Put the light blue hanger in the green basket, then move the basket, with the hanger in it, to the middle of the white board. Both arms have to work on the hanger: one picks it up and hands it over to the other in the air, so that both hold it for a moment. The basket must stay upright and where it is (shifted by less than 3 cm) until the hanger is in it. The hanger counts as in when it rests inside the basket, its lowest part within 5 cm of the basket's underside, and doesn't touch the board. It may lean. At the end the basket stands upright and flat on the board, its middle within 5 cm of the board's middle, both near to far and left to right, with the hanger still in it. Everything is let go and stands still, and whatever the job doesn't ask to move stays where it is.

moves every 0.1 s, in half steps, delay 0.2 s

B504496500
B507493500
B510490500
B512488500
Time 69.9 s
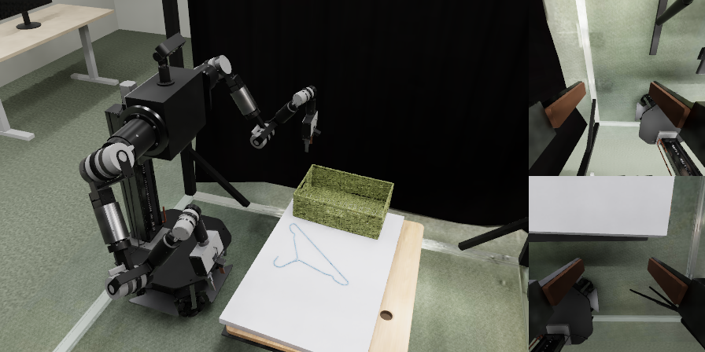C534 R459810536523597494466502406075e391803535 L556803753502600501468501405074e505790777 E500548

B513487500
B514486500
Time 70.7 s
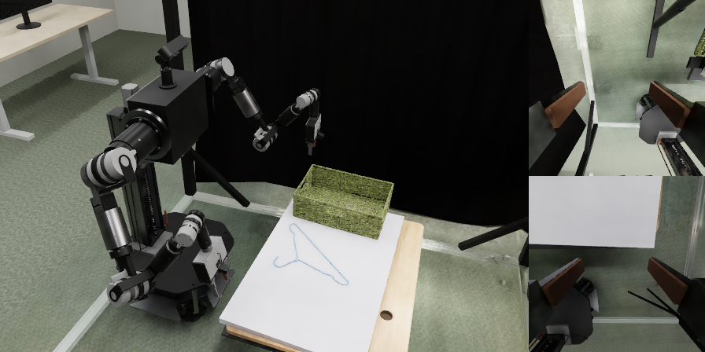C534 R463810528523597494466502406075e395803527 L560803745502600501468501405074e508790769 E500548

B514487500
B514487500
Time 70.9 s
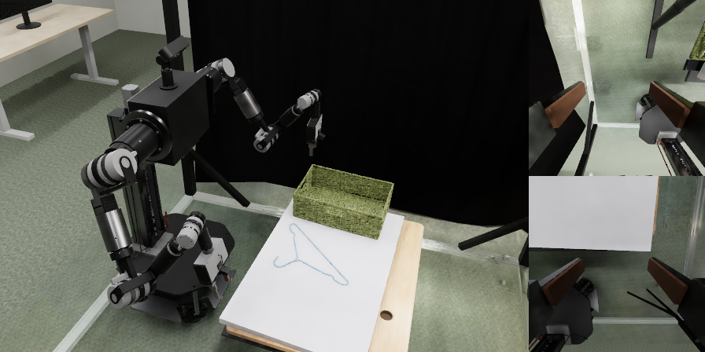C534 R464810526523597494466502406075e396803525 L561803743502600501468501405074e509790767 E500548

B514487500
B510490500
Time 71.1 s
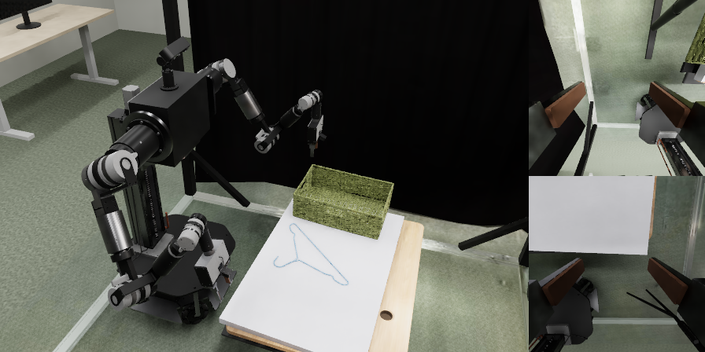C534 R465810524523597494466502406075e397803523 L562803741502600501468501405074e510790765 E500548

B507493500
B504496500
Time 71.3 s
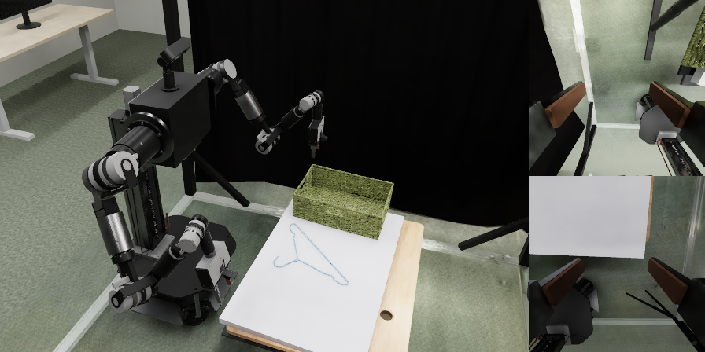C534 R466810522523597494466502406075e398803521 L563803739502600501468501405074e511790763 E500548

hold
hold
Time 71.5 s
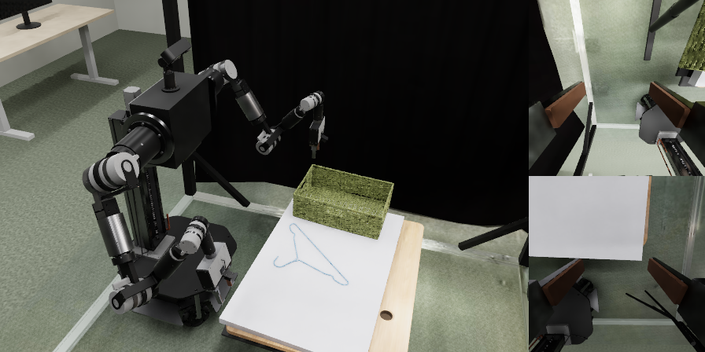C534 R467810521523597494466502406075e399803520 L563803738502600501468501405074e512790762 E500548

hold
R508502504500498500500e505500502
R529508518503490503500e523500511
R557516538508482504500e546498522
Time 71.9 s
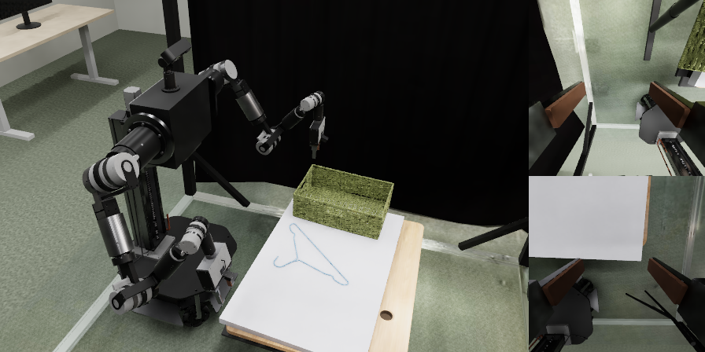C534 R467810521523597494466502406075e400803521 L563803738502600501468501405074e512790762 E500548

R581522557508474506500e562494534
R597526573507466508500e580488542
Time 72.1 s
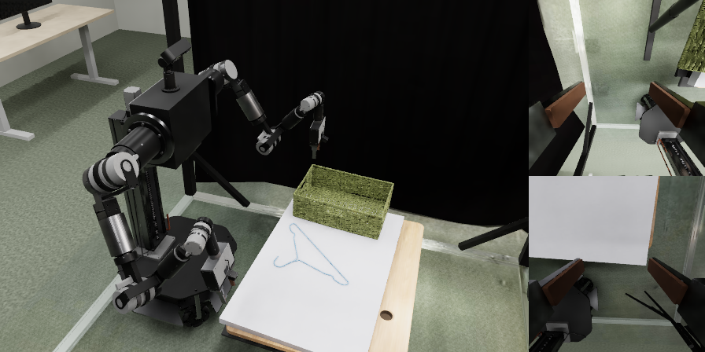C534 R473812525521598498472504404075e404802523 L563803738502600501468501405074e512790762 E500548

R608526588507462508500e589482550
R608524600505458509500e593474555
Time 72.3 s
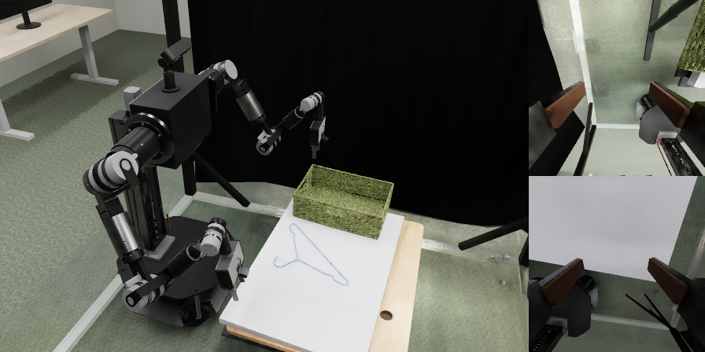C534 R484815533518598503485506401075e412801528 L563803738502600501468501405074e512790762 E500548

R607522607501454508500e594466559
R599520610497452510500e592460559
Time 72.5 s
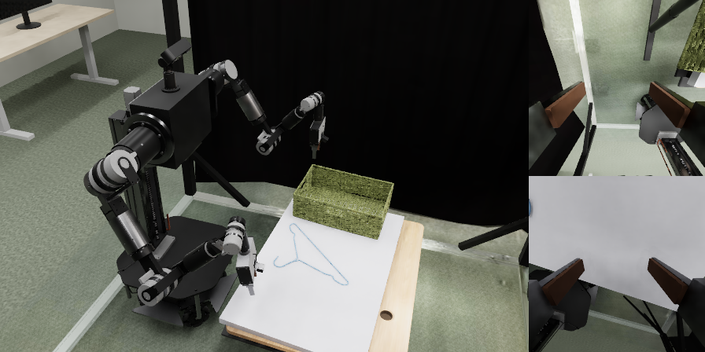C534 R496818543514599508501508400075e423798533 L563803738502600501468501405074e512790762 E500548

R586518604492454509500e586454559
R574514593490458508500e574454557
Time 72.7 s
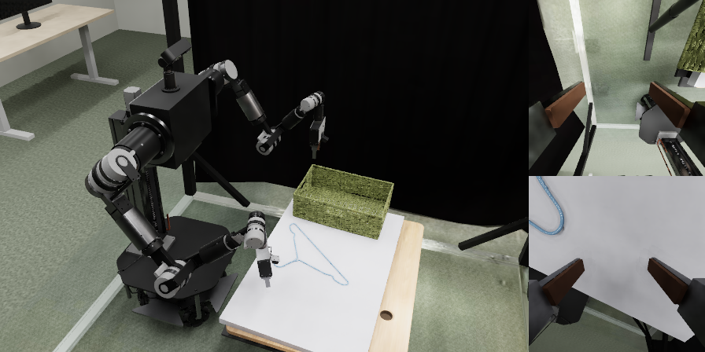C534 R507821556508599509520507402075e433794540 L563803738502600501468501405074e512790762 E500548

R559510579490464508500e564454550
R545508563489470506500e550460542
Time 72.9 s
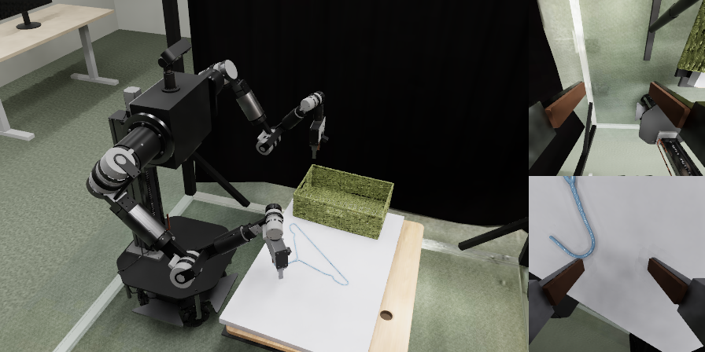C534 R516823566504600506535504407075e441789546 L563803738502600501468501405074e512790762 E500548

R533504546491476503500e534470533
R517502524494486502500e519482519
